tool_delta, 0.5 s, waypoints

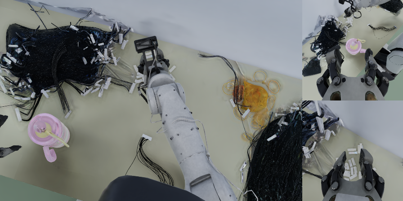R -3 1250 409, -19 64 74, 97 0 25, 41. L -360 1003 118, 73 56 40, 48 0 -88, 69. Camera 1282, 0 98 20, 100 0 0

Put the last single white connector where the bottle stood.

R481538450480493518502 L500500500500500500501
